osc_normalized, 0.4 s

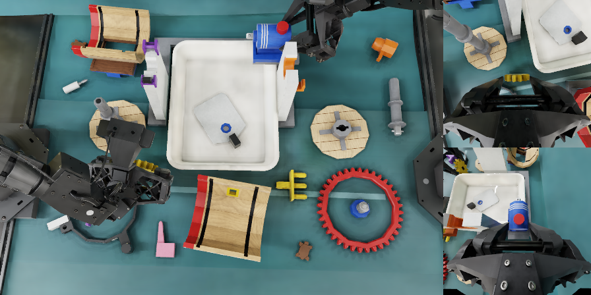R 279 -108 101, 0 70 -71, 100 1 1, 46. L 12 173 31, 49 -9 -86, -20 -98 -1, 67. Camera -176 0 785, 30 2 -95, 3 -100 -1

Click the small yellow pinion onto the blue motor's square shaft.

[0.000, 0.000, 0.000, 0.000, 0.000, 0.000, 0.02, -0.002, 0.003, -0.004, 0.000, 0.000, 0.000, -0.91]
